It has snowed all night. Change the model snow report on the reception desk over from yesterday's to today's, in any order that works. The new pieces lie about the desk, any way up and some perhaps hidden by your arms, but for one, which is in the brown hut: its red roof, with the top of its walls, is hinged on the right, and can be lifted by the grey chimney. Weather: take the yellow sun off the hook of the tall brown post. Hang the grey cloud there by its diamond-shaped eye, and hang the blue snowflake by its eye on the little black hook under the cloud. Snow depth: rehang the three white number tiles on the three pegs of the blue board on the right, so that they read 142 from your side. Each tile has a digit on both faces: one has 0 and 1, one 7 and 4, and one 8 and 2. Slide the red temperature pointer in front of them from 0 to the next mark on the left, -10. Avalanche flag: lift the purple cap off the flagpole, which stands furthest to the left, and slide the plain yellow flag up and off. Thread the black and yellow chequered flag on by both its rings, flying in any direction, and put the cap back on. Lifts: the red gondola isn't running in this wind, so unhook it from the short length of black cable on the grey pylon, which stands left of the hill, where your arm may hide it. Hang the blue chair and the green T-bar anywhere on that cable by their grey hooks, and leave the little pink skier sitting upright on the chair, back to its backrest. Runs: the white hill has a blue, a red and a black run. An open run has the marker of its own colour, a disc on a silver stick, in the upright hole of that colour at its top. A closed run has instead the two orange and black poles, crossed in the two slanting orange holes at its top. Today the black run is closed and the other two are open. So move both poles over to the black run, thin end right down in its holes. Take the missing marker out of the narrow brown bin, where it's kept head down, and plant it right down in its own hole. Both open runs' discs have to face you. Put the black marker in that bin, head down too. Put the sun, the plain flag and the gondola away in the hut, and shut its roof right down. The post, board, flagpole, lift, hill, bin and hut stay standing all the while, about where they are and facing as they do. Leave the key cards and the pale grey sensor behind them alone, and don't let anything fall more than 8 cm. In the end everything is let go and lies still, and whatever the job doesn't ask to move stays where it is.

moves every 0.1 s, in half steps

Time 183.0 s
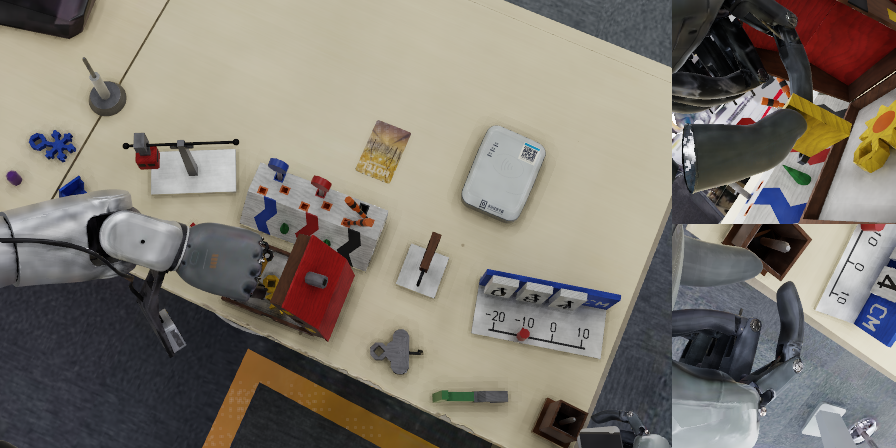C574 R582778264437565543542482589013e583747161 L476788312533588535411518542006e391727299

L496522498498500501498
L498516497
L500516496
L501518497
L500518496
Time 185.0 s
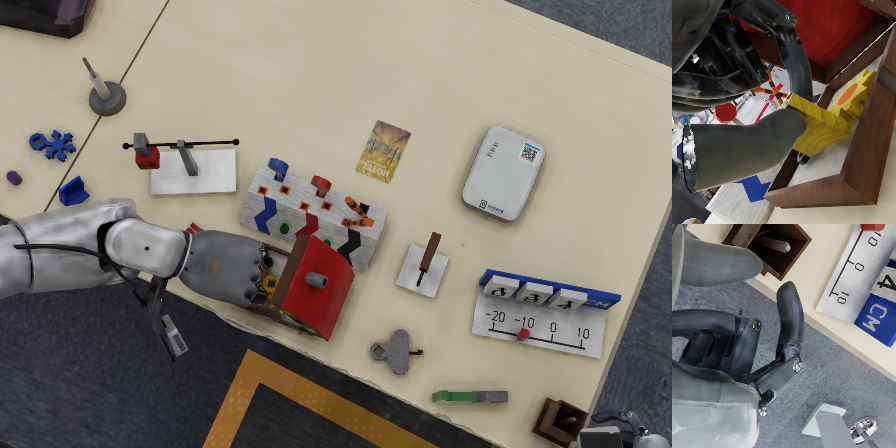C574 R582778264437565543542482589014e583747161 L476796312533588534411517541006e394730297

L500500500500500500508
hold
hold
hold
hold
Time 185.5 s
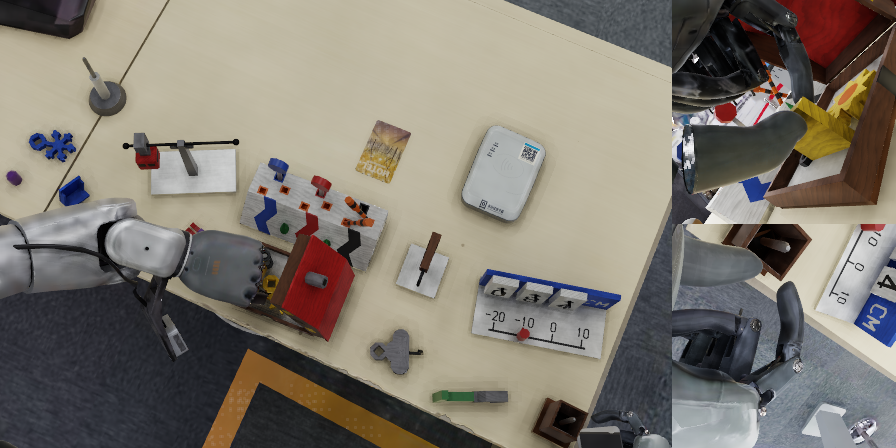C574 R582778264437565543542482589014e583747161 L476796312533588534411517541008e394730297

L498500501500500500510
L496498500500500500510
L491484496500500500506
L489472490
L488466488
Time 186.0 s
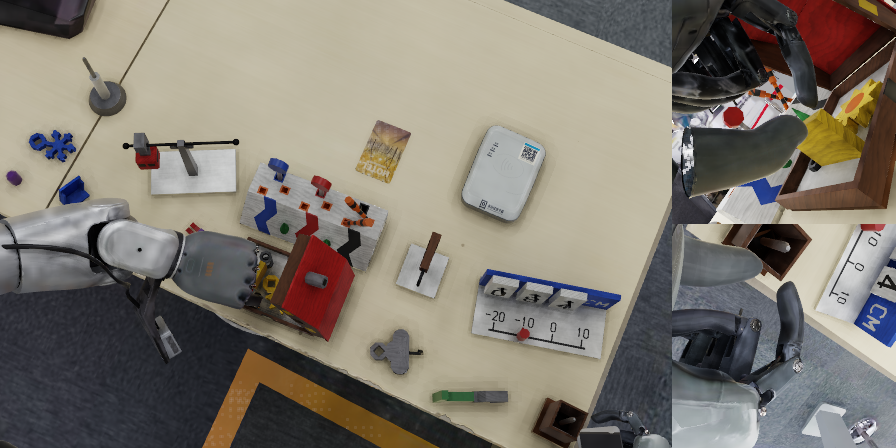C574 R582778264437565543542482589014e583747161 L474792311533588534411517542014e391728297

L488464488
L492478495
L497492499
hold
hold
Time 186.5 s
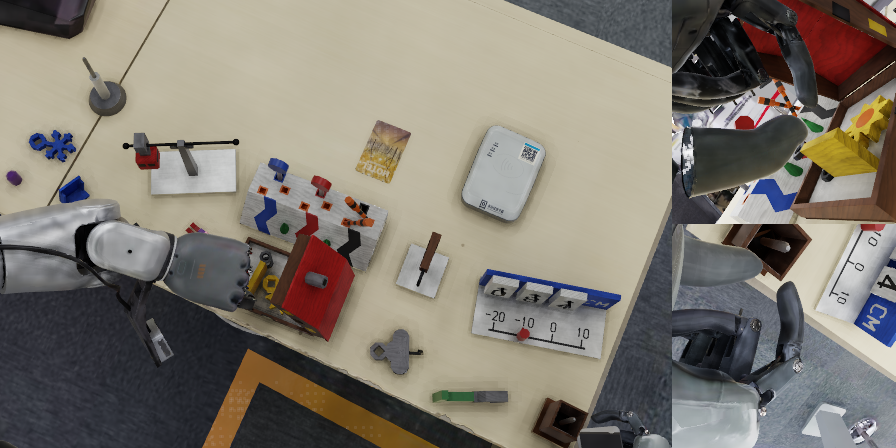C574 R582778264437565543542482589014e583747161 L472789309533588534411517542014e387726297

hold
L494492513494484499519
L489484523489472497519
L482482525488468496510
L482482525488468496500
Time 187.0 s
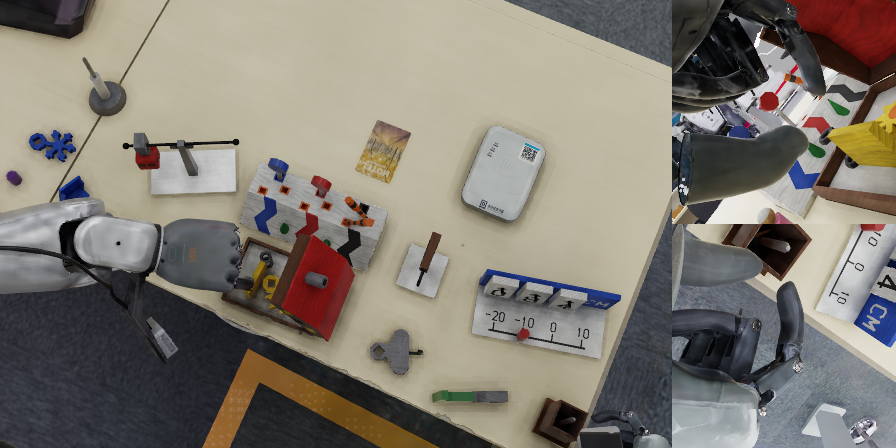C574 R582778264437565543542482589014e583747161 L470785314529590533405522522029e384724296

L482482525488468496500
L484482527488468496500
L482482525488468496500
L482482525488466496500
L482482525488468496500
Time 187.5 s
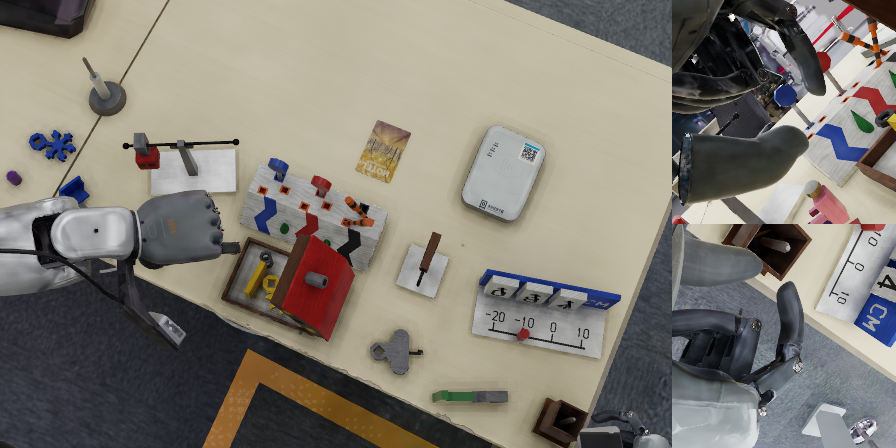C574 R582778264437565543542482589014e583747161 L466781321522592531404527490029e379721293

L482482525488468496500
L482482525488468496500
L484482524488468496500
L482482525488468496500
L482482525488468496500
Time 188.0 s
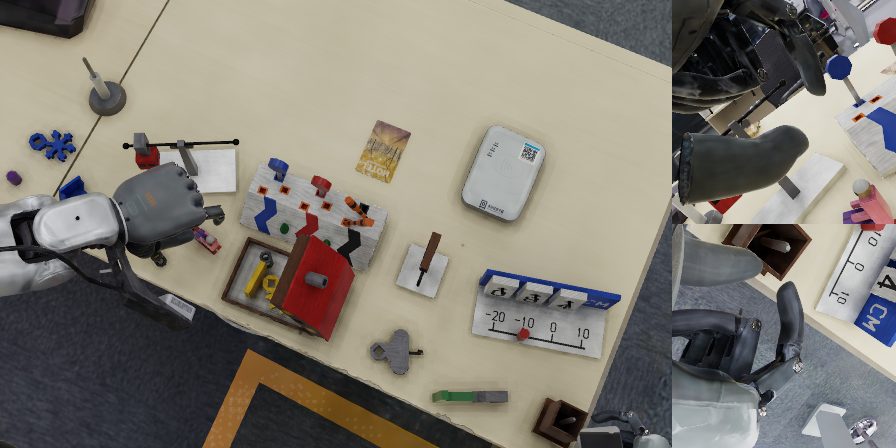C574 R582778264437565543542482589014e583747161 L461776328518595526413528458029e375718292

L482482525488468496500
L484480524488468496500
L485480526488468496500
L485482526488468496500
L485482526488468496500
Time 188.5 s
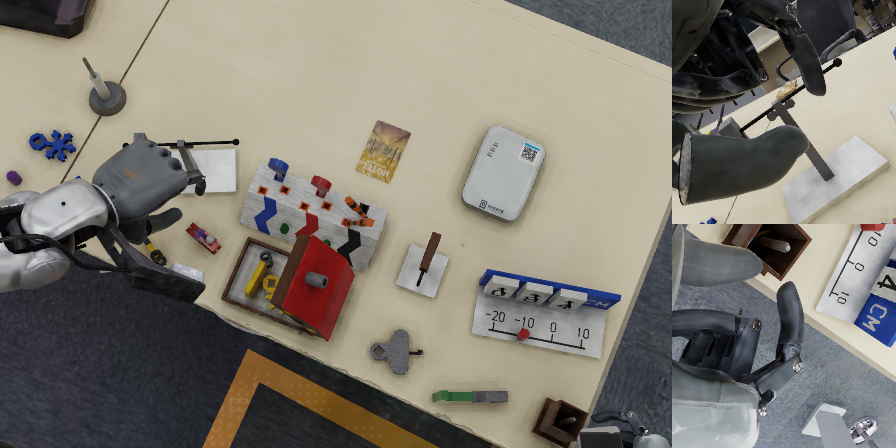C574 R582778264437565543542482589014e583747161 L457771335514597520432524431029e373716291

L484480524488468496500
L484480527488468496500
L484480527488468496500
L485480526488468496500e498510489
L485480526488470496500e500512488
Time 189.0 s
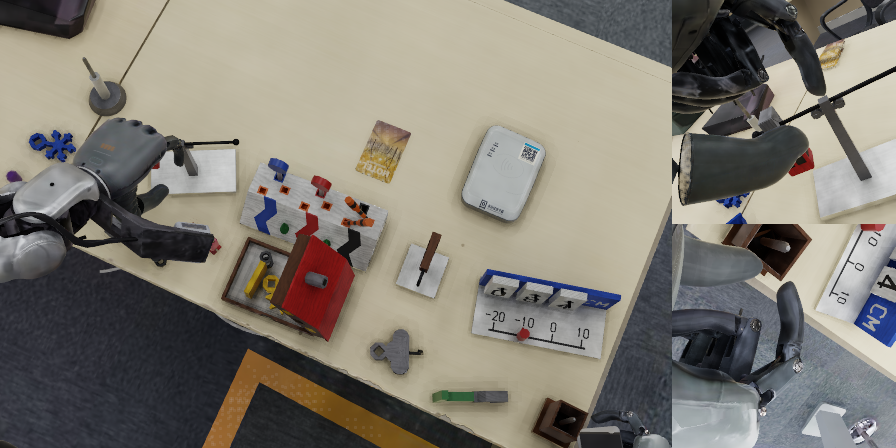C574 R582778264437565543542482589014e583747161 L452766342513598512456517412029e373718289

L487482525489468493500
L487480525489468493500
L489480523487468494500
L484484524487464494500e674726348
L460492530481450493500e707692367
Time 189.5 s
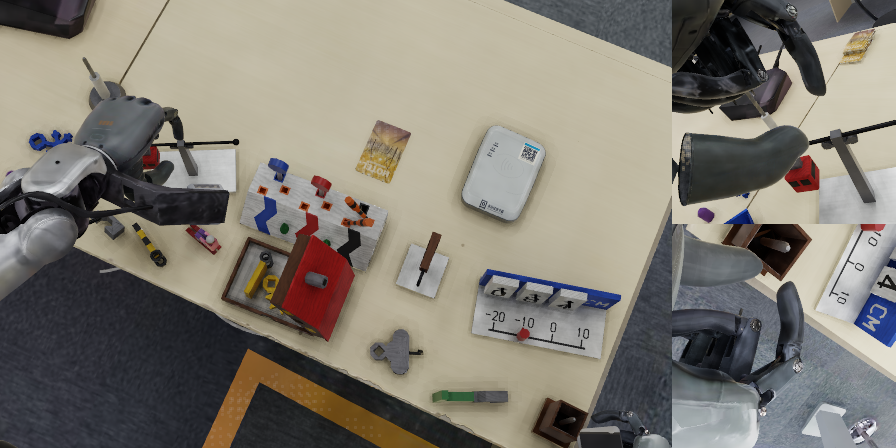C574 R582778264437565543542482589014e583747161 L453760348514599509475512404029e385737277

L434502534474442492500e713630411
L445516522479458492500e644562456
L476512515492482491500
L482514513498492497500
L486512511499494498500
